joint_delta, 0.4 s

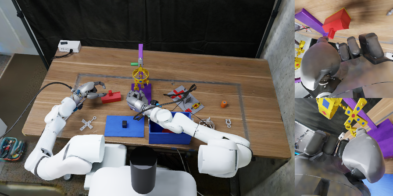R joints -25 -38 -69 -113 -149 15 7, 534 118 148, 96 9 -27, 9 -100 0, 38, tips 9 -136 240, 13 -187 243, 17 -136 140, 37 -141 133, 51 -143 120. L joints 61 46 4 -82 8 -21 -9, 554 306 100, 27 -72 -64, 94 33 4, 33, tips -38 142 238, -36 184 239, -8 145 143, 13 145 141, 30 153 122. Camera -339 -14 1292, 59 5 -81, 9 -100 1

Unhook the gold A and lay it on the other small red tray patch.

R524509505523518520470502t500500500i500500500 L500500500500500500500502t500500500i500499500
